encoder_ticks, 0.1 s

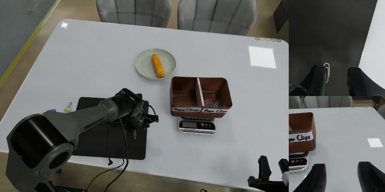R joints -1 14 -8 -9 17 10, 191 -289 177, 95 0 -32, 1 -100 3, 36. L joints -35 103 -62 -4 47 -44, 282 111 38, 7 -6 -100, 23 -97 8, 24. Camera 4 35 733, 52 9 -85, 18 -98 0
2040,2204,1953,1947,2247,2158,36,1654,3217,1347,2001,2588,1548,24

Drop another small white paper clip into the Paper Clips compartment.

2040,2204,1953,1947,2247,2158,36,1653,3233,1350,2002,2622,1546,24
